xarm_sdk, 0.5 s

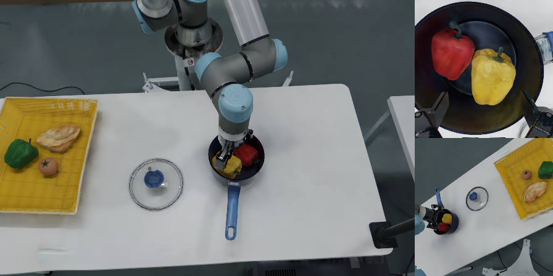R 451 381 95, 0 0 -100, 100 -2 0, 88. Camera 827 512 1011, -39 -21 -90, -47 88 -1
arm.set_servo_cartesian([450.6, 380.5, 95.5, -179.7, 0.0, 89.1])
arm.set_gripper_position(850)

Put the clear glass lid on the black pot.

arm.set_servo_cartesian([446.0, 380.9, 101.2, -179.8, 0.0, 89.1])
arm.set_gripper_position(849)
